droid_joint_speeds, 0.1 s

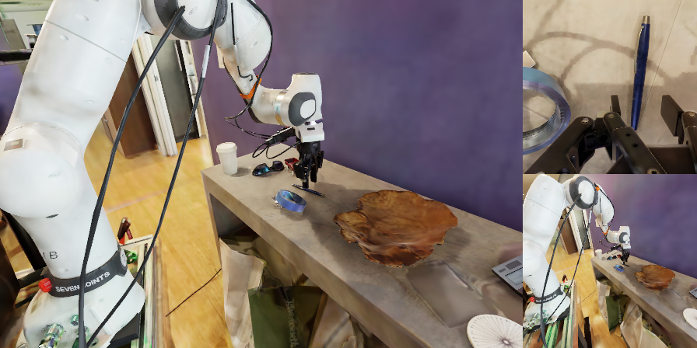R joints 13 36 11 -105 -12 143 93, 586 261 43, 0 -1 -100, 88 48 -1, 44. Camera 210 -505 498, 24 87 -44, 94 -31 -10

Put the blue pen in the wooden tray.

[0.01, 0.00, -0.01, -0.01, -0.01, 0.01, 0.00, 0.50]
